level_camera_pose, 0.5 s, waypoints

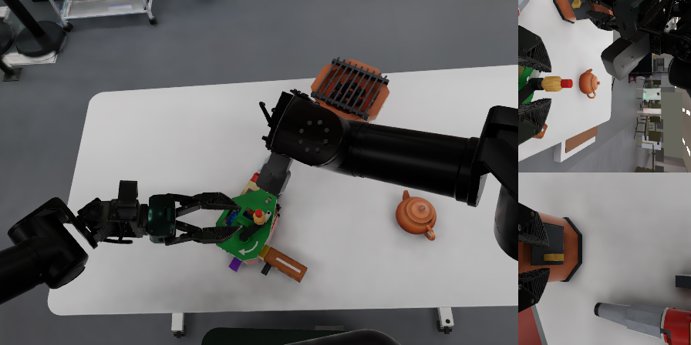R 65 741 437, 26 87 43, -86 0 52, 27. L -105 706 235, 97 25 7, 7 0 -100, 34. Camera 854, -8 90 42, 100 9 0
R516685359526587543414500552027 L474677309597525507507500400034

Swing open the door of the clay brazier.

R519694363527586542415501552028
